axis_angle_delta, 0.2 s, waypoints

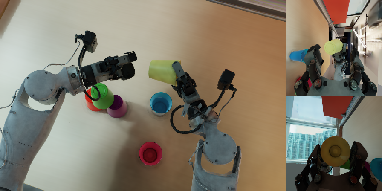R 527 22 243, 77 64 -6, 8 -18 -98, 81. L 505 147 260, 62 -78 -7, -3 -12 99, 78. Camera 222 25 939, 28 9 -96, 30 -95 0

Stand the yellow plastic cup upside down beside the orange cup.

right position: -0.5 -2.0 1.3; rotation: 0.87 0.32 -0.37 9.4; gripper: 4.1
left position: 0.8 -2.6 -0.2; rotation: -0.94 0.27 0.22 6.7; gripper: 7.8
